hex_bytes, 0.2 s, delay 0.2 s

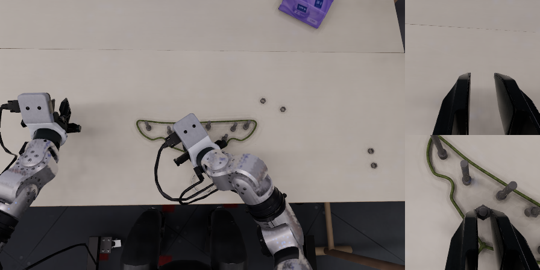R 0 666 159, -36 78 51, 81 -1 59, 12. L -279 626 231, -9 48 87, 100 0 10, 22. Camera 719, 5 97 25, 100 -5 0

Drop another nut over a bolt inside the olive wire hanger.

800800800800800800FFF800800800800800800BA9
